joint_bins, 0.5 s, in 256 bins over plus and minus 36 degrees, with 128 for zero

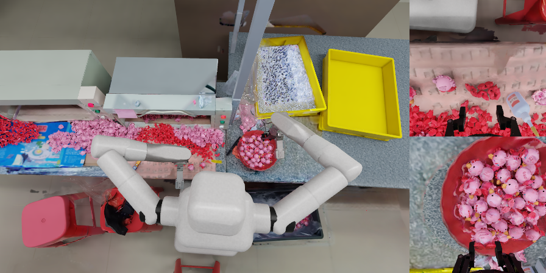R joints 107 51 -129 -90 -33 -54 38, 417 -296 119, 0 0 -100, -14 99 0, 31. L joints -106 46 133 -130 18 3 -65, 263 190 78, 9 11 -99, -10 99 11, 49. Camera 21 40 1277, 32 2 -95, 6 -100 1

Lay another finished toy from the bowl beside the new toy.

133 91 130 106 179 187 123 89 128 128 128 128 128 128 128 183
